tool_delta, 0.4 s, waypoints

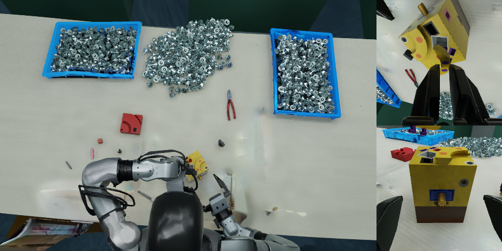R 64 1088 151, -49 10 87, 87 -1 49, 81. L -2 1017 200, 26 93 26, -96 25 9, 9. Camera 1158, 1 95 31, 100 -1 0

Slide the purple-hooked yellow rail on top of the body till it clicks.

R500499499500500500501 L485505515482476527491
